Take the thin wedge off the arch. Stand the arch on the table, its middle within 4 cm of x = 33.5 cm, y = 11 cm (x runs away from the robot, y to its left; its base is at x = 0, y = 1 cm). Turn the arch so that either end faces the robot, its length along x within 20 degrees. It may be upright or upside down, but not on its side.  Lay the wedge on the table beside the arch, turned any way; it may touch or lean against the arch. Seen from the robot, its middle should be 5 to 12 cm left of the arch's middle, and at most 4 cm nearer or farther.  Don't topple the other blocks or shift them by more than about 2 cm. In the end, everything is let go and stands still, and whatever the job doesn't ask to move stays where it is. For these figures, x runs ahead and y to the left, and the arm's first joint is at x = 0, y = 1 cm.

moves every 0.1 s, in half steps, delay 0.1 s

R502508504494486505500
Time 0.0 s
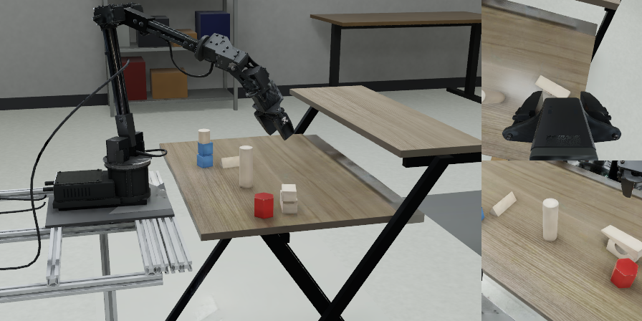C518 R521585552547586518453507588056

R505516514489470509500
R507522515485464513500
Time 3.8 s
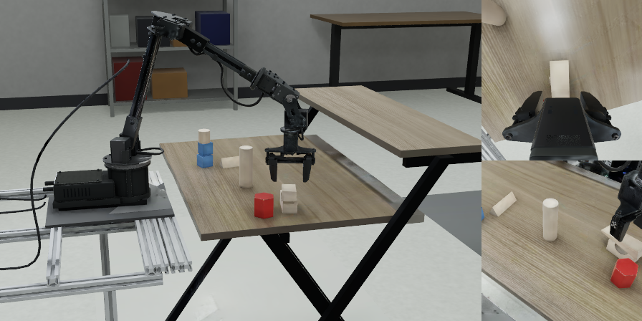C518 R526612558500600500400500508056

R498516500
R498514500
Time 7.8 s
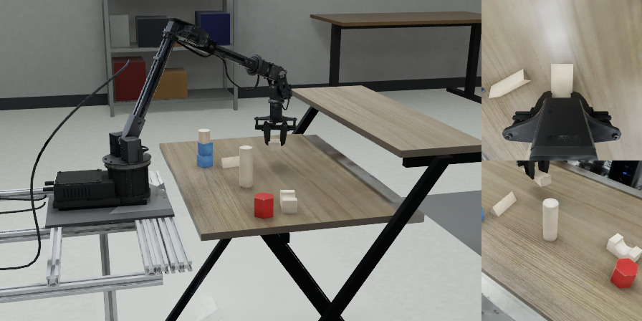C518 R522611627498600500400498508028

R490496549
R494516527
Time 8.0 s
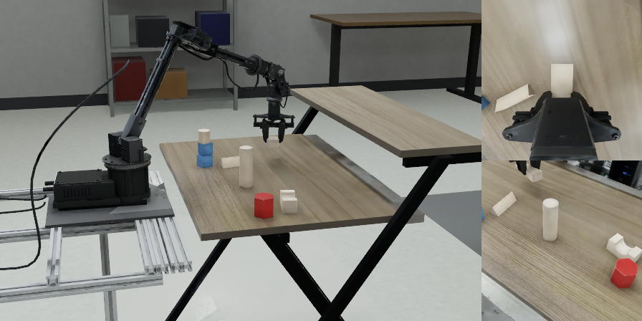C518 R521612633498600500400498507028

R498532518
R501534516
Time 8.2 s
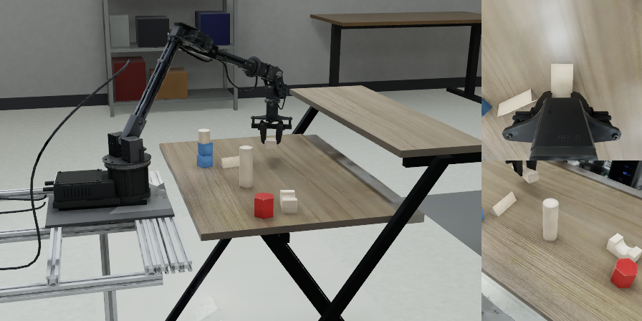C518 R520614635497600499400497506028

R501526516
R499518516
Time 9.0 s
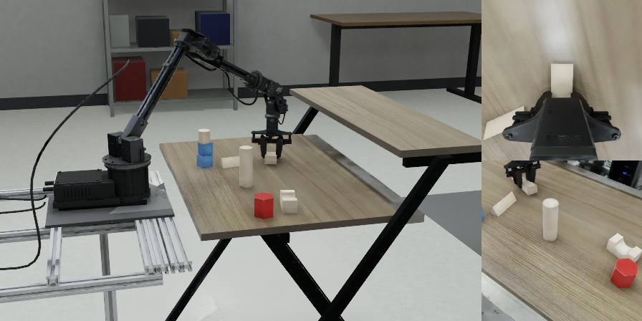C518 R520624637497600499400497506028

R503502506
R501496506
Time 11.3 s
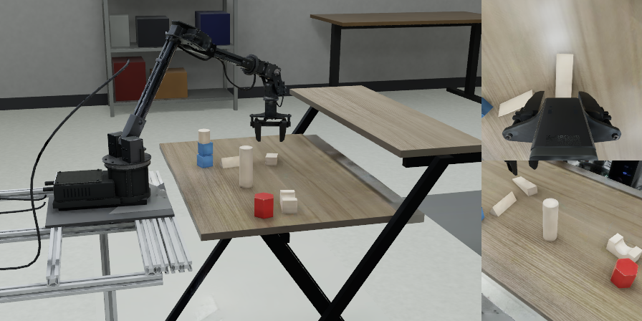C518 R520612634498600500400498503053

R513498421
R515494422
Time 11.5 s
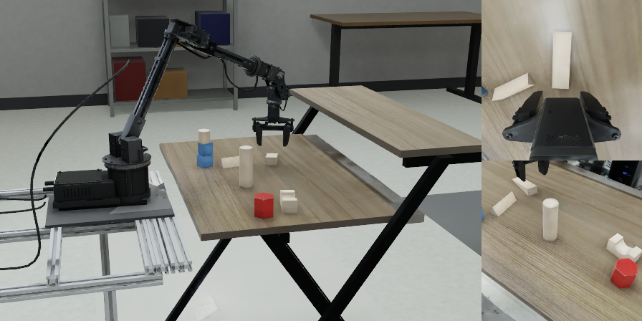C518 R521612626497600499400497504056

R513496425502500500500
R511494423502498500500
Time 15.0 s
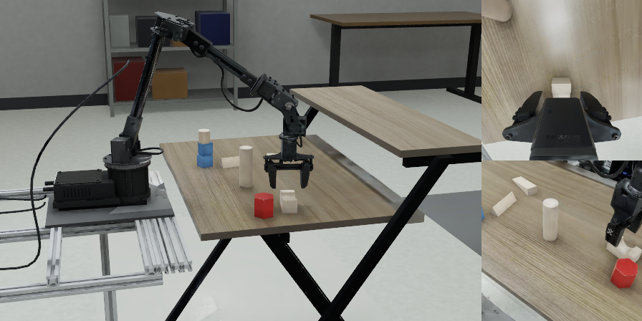C518 R526615560499600499400499497056

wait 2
R500514502
R500524502
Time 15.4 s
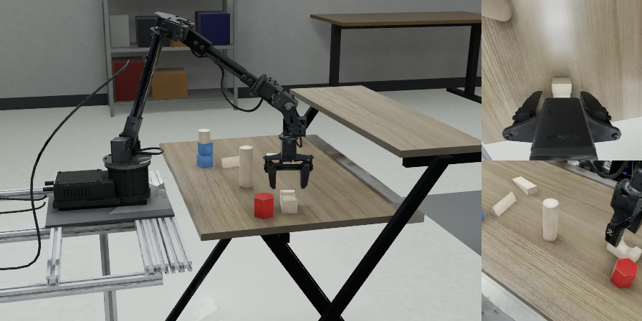C518 R526616560499600499400499497056

R498526502
R500518502
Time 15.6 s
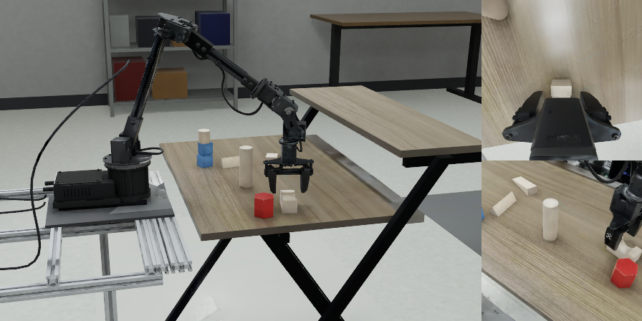C518 R526618560499600499400499497056

R500514504
R500514504
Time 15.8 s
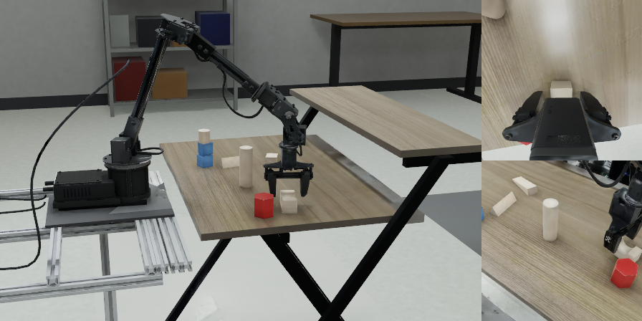C518 R526620560499600499400499497056

R498516504
R500514504
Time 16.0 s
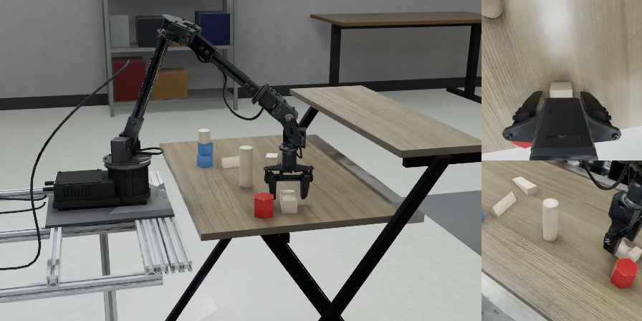C518 R526622560499600499400499497056

R498510504
R500508502
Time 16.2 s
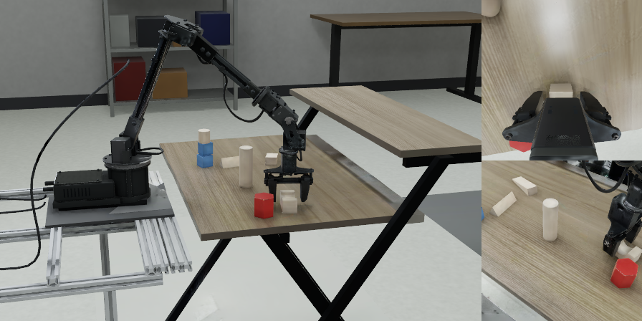C518 R526623560499600499400499497056

R500508504
R500506504500502500460
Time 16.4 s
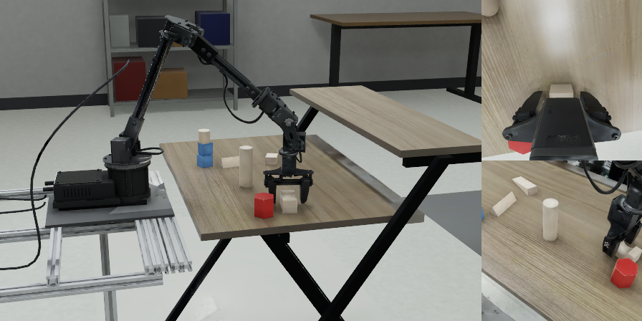C518 R526624560499600499400499497056

R500502504500502500460
R500500504500500500460
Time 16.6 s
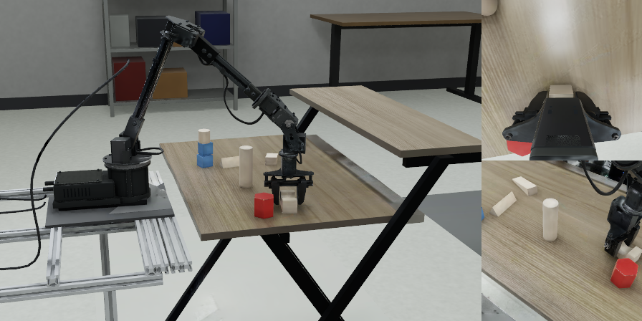C518 R526624560499600499400499497036

R500500502500500500472
R500500502500502500472
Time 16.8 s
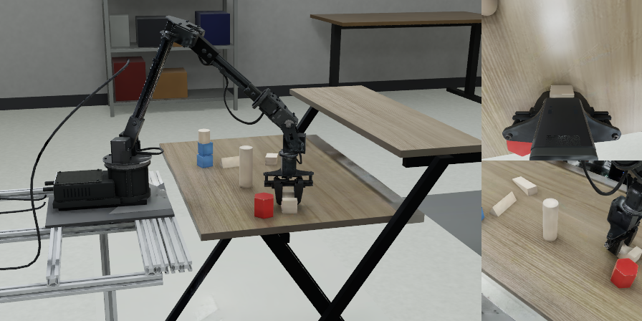C518 R526624560499600499400499497030

R498500502500502500472
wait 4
R500480502
R500460502
R500458528
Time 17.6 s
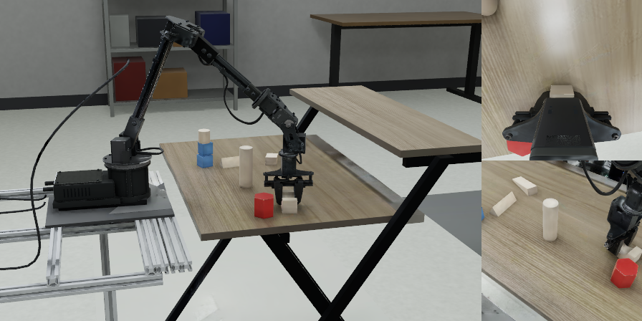C518 R525623560498600499400498497030

R505458552500504498490
R503472562500518498490
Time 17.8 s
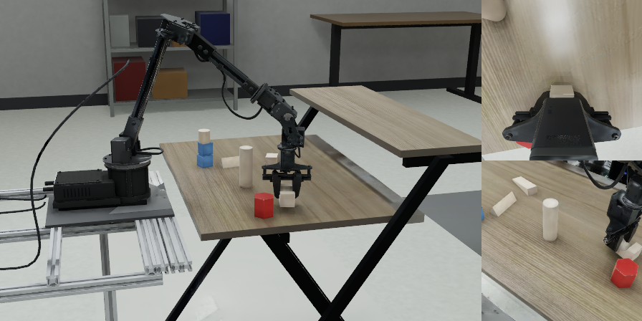C518 R525620562497600499400497500030

R504486566500530498490
R501490562500532498490
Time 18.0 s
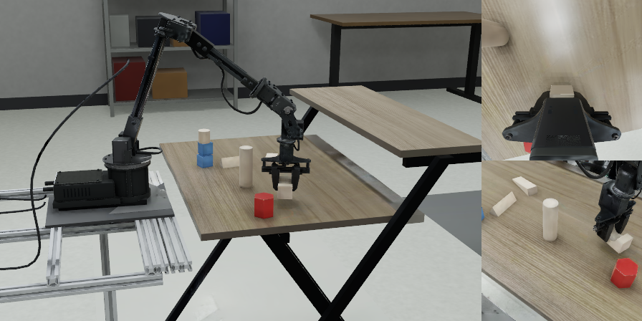C518 R525619568497600500401497510030

R501490560500532500490
R503490560500534498490
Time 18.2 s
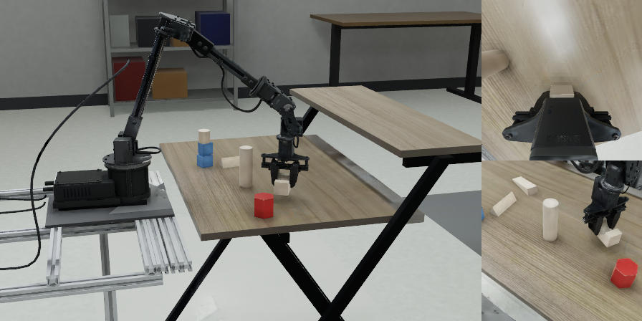C518 R524619573497600500403497523030

R503490562502534498490
R505490562502532498490
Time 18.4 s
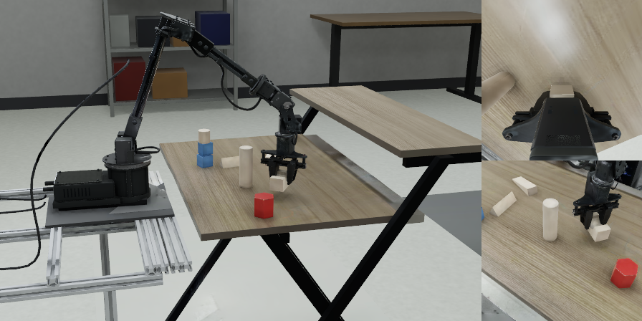C518 R524619578497600500407497537030

R505492562500532498490
R503494562500532500490
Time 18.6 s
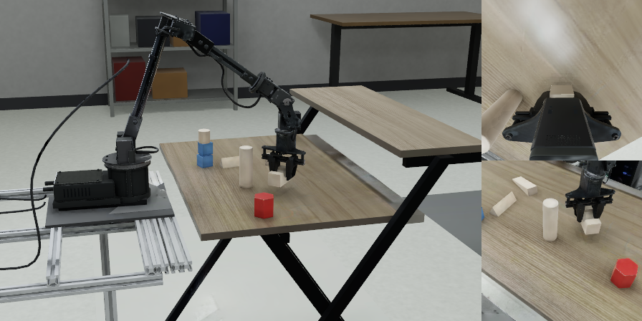C518 R524618584498600500413498549030

R502494564502534500490
R502496564500534500490
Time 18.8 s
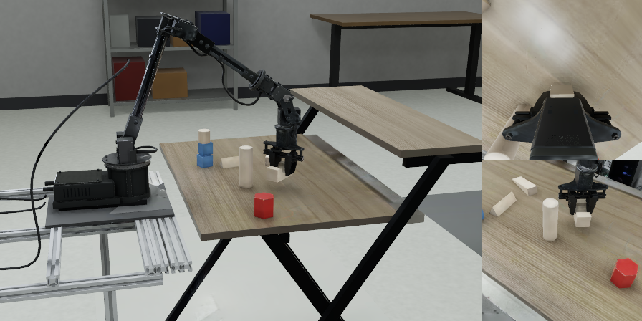C518 R525618589498600501421498561030

R501494562500532500490
R500494564502532500490
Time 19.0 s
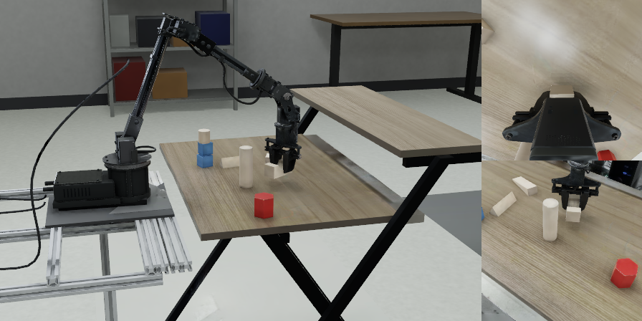C518 R525618595498600501430498571030

R501496562500534500490
R501496562500534500490
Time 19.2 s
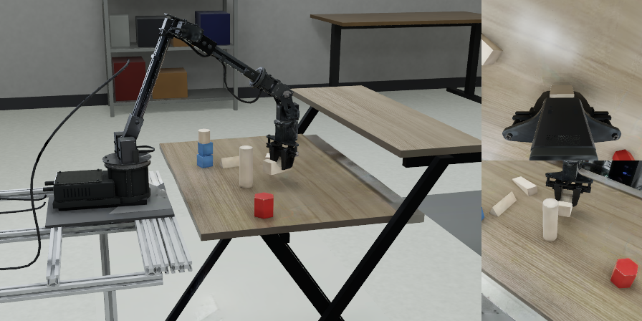C518 R525617600498600501440498580030

R499496560500532500490
R499496540502518500490
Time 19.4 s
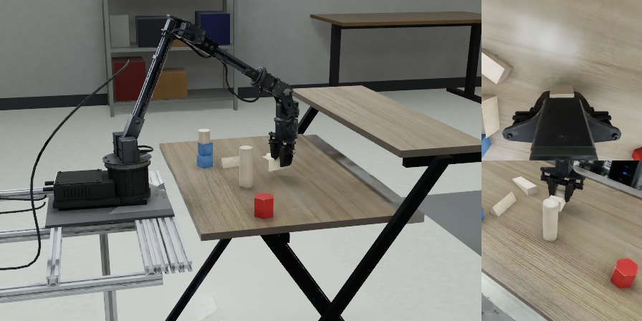C518 R525618605499600502452498588030

R501504532502514500490
R503510530500522500490
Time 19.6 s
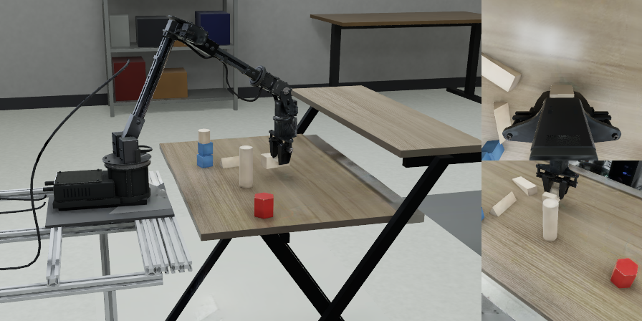C518 R524618608498600502457498590030

R503512530500520500490
R500506526502512500490
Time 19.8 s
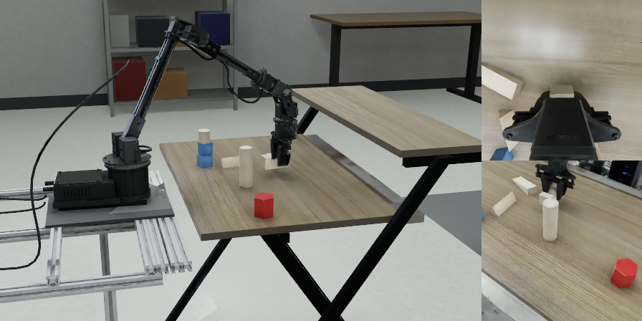C518 R524619611498600501465498594030

R501506516502506500490
R505508510502506498490
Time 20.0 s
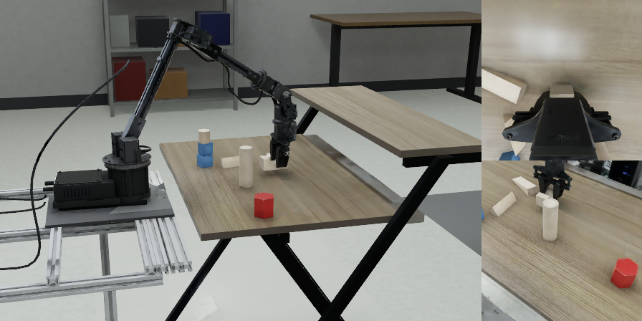C518 R524621612497600501468498595030

R507510507
R503510510502504498490
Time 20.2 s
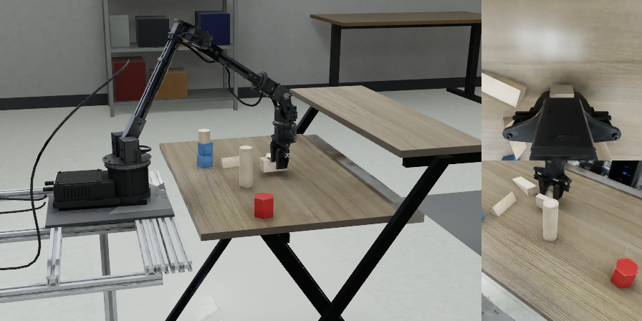C518 R524622612498600501470498595030

R501510508500506500490
R501508508
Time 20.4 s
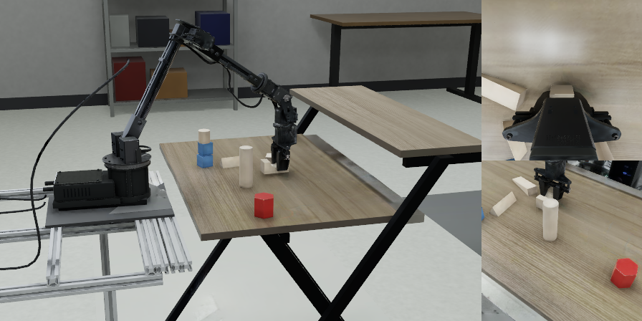C518 R524623613498600502471498596030

R503504508
R503498506
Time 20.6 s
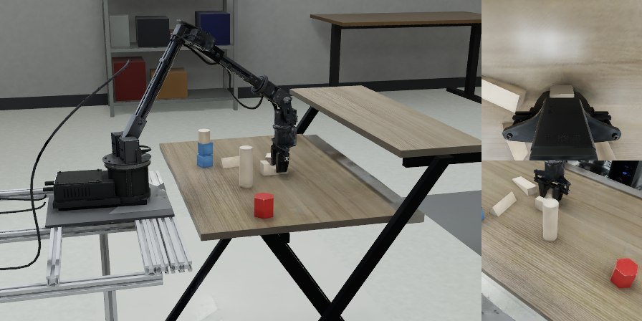C518 R524624613497600501472498596030

R503498506
R503500508
R503500506
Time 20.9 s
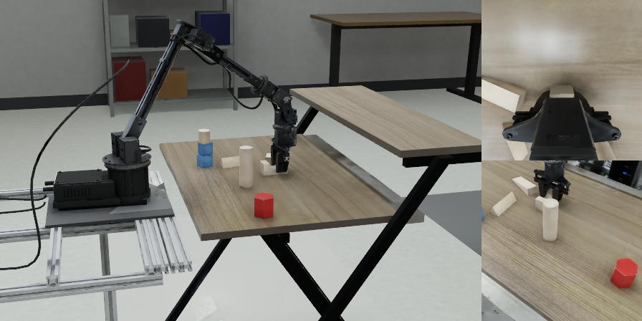C518 R524624613497600501472498596030

R503500506
R502498504
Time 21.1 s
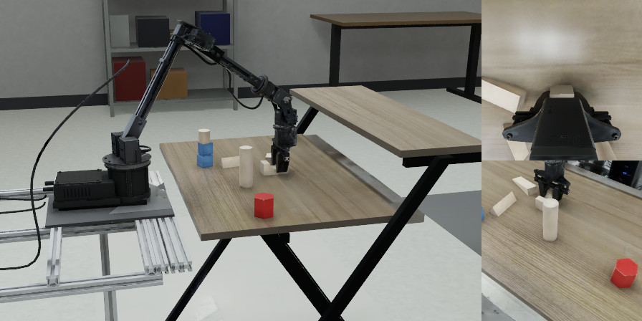C518 R524624613498600501473498596030

hold
hold
